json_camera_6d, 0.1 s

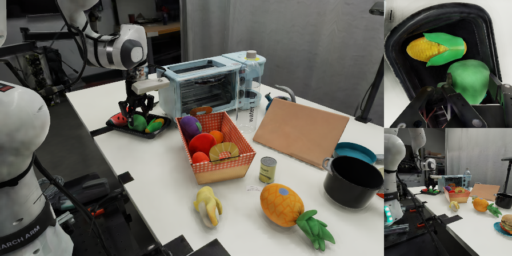R -205 -23 973, -4 90 44, -71 28 -65, 55. Camera 497, -4 -87 -50
{"arm": {"position": [-0.205, -0.023, 0.973], "rotation": [0.706, 0.333, -0.626, -0.707, 0.284, -0.647], "gripper": 0.055}}

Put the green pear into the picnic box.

{"arm": {"position": [-0.203, -0.051, 0.950], "rotation": [0.705, 0.331, -0.627, -0.708, 0.278, -0.649], "gripper": 0.015}}
